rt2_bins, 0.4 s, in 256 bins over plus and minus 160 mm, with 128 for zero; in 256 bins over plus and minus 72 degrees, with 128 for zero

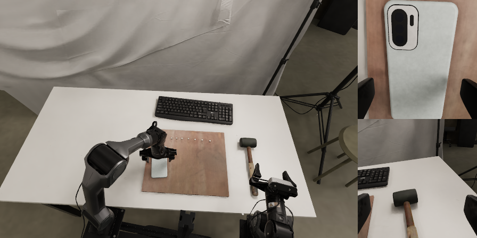R 178 -332 201, 96 -18 -23, -21 -98 -8, 100. L 266 117 48, -4 3 -100, 10 -99 -3, 94. Camera -104 15 946, 56 2 -83, 5 -100 1

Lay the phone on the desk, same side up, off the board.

0 128 128 128 128 128 128 0 128 128 117 128 128 128 15
